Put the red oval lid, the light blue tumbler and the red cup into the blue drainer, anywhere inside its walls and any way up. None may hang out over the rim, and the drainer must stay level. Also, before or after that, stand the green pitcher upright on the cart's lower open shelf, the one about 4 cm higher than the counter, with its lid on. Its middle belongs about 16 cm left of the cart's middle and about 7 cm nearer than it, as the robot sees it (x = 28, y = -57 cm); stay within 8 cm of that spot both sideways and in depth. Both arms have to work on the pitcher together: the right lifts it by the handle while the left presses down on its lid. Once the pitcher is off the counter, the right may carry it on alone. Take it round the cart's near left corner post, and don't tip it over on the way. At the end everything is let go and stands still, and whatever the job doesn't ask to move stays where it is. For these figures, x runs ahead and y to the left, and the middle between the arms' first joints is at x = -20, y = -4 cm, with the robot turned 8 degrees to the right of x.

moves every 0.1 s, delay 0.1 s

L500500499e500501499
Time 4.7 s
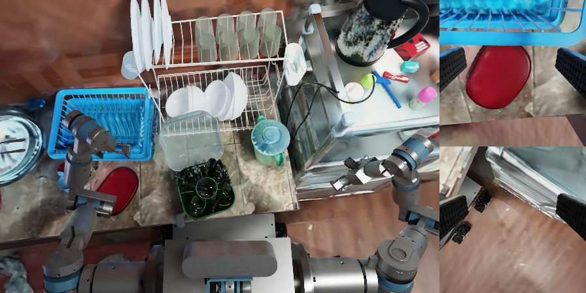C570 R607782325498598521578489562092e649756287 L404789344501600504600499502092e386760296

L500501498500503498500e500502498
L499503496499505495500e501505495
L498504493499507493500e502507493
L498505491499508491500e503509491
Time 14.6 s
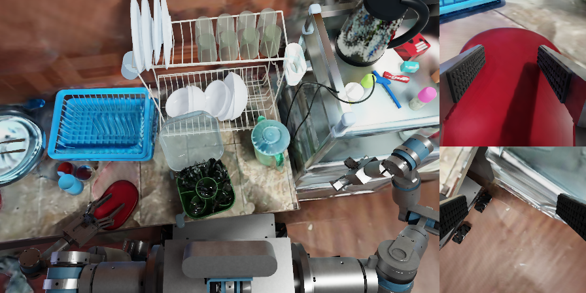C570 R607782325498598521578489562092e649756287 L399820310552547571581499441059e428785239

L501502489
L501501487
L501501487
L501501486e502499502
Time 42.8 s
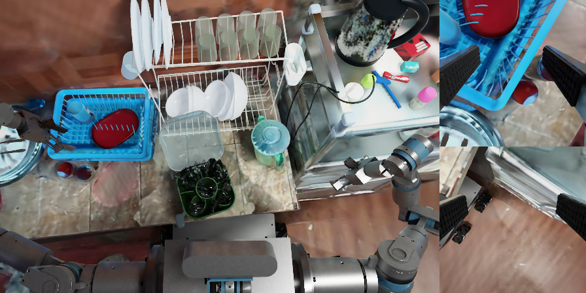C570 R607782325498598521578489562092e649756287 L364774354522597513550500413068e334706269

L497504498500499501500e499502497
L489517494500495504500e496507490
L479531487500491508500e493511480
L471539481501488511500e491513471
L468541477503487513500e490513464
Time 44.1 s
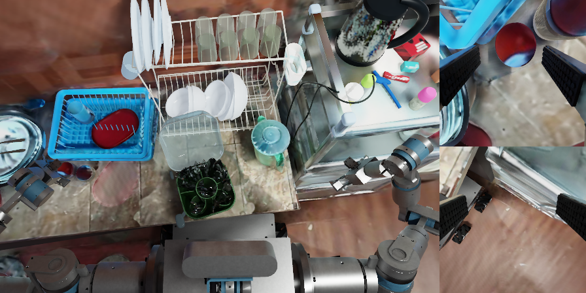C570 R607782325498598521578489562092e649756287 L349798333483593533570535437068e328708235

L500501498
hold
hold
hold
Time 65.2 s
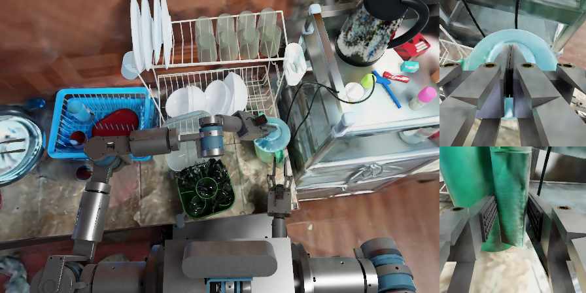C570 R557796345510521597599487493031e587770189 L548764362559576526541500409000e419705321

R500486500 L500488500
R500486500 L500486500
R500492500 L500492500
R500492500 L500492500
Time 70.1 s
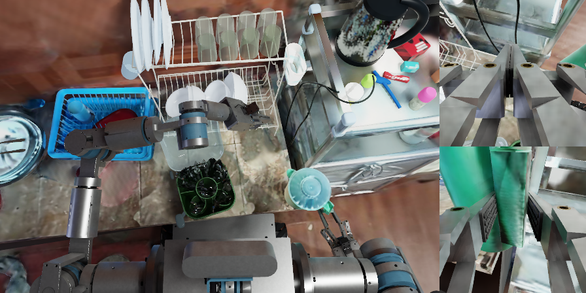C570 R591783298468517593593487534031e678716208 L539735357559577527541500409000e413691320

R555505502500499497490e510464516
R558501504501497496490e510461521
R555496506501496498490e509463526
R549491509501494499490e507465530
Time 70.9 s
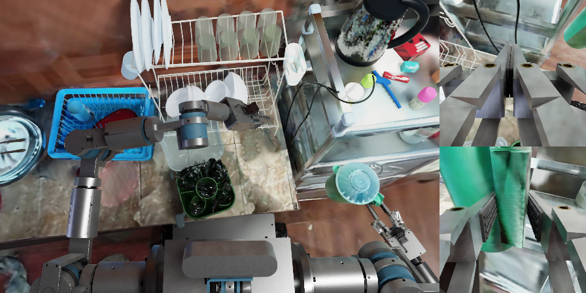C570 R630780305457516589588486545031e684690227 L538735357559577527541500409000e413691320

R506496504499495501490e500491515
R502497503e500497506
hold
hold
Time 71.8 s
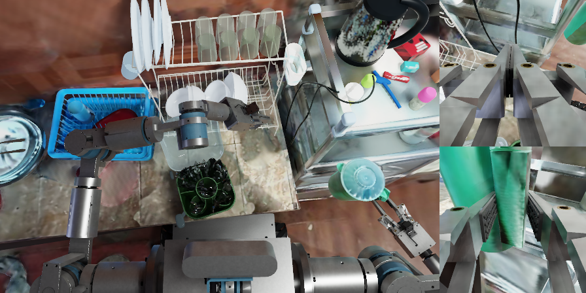C570 R634778310452517586585486550031e683686237 L538735357559577527541500409000e413691320

R529496581501507495490e496490554
R518497592501507498490e493497563
R503502593500507501490e489504566
R490506584500506504490e487511561
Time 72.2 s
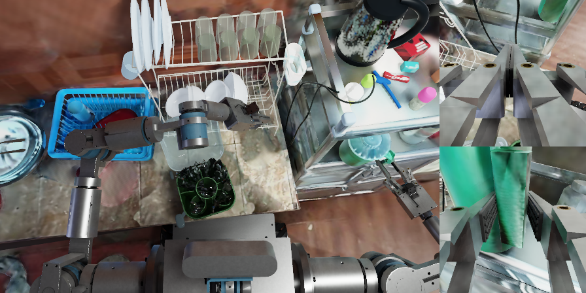C570 R644776345462518591589481541031e681684257 L538735357559577527541500409000e413691320

R483509564499505506490e487515548
R486509538499503505490e491511529
R494505514e496505511
R498502502
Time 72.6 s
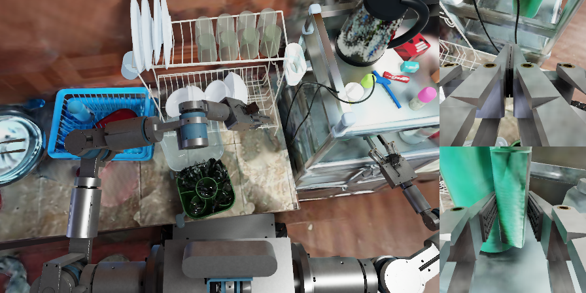C570 R638779367467516593593487536031e677688275 L538735357559577527541500409000e413691320

R500500500
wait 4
R500507500e499505504
R500519500e498517510
R500522499e498519510
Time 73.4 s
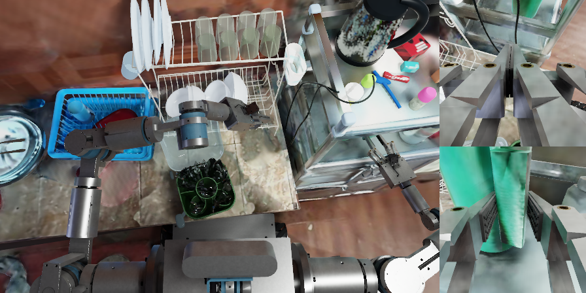C570 R638781367467516593593488535031e676690276 L538735357559577527541500409000e413691320

R499512499e499510505
R499503500
hold
hold
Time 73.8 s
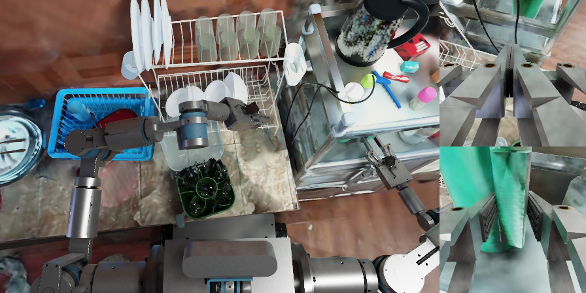C570 R638786367467516593593488535031e676694278 L538735357559577527541500409000e413691320

hold
R500501500500500500517
R500500500500500500517
R500500500500500500516
R501501500499500500505
hold
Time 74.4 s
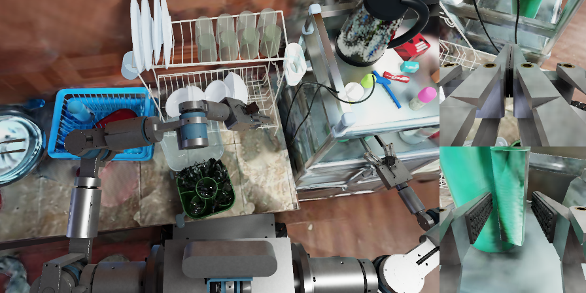C570 R638785367467516593593488535045e676694278 L538735357559577527541500409000e413691320

hold
hold
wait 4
R506497483e504497490
R517492451e511492472
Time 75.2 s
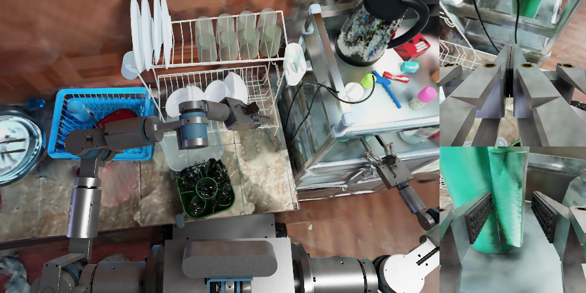C570 R639785367467516593593488535045e676694277 L538735357559577527541500409000e413691320

R518491444e512491468
R509495471e506496483
R502498495
hold
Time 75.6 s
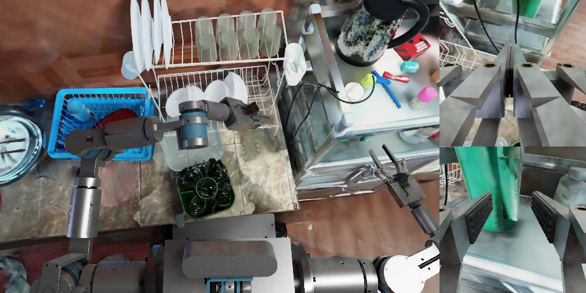C570 R644783351467517593593488535045e679691269 L538735357559577527541500409000e413691320

hold
hold
hold
hold
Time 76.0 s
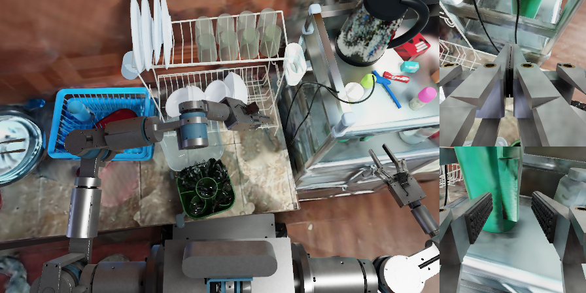C570 R644783351467517593593488535045e679691269 L538735357559577527541500409000e413691320

hold
hold
hold
hold
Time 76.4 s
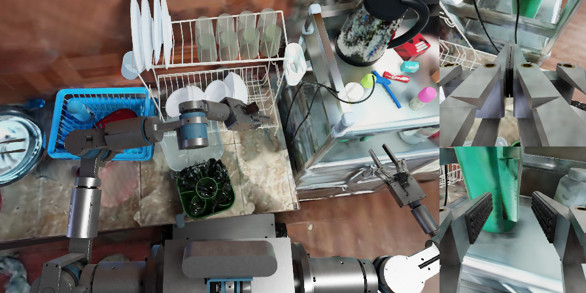C570 R644783351467517593593488535045e679691269 L538735357559577527541500409000e413691320

hold
hold
hold
hold
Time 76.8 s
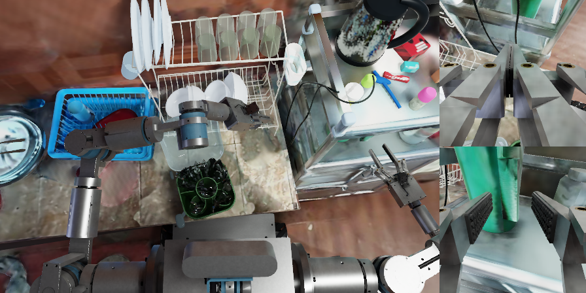C570 R644783351467517593593488535045e679691269 L538735357559577527541500409000e413691320

done
